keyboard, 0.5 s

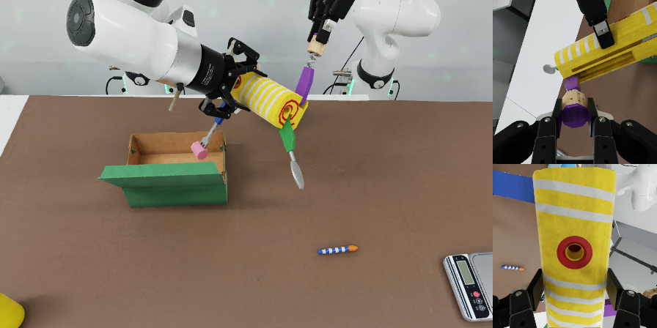R 17 519 557, 68 66 31, 44 -71 55, 68. L 133 427 603, -32 67 -67, -29 60 75, 30. Camera 896, 0 81 59, 100 0 0

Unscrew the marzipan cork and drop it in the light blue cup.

R> a1 f2 s2 x40 L> i18 q39 j38 x29
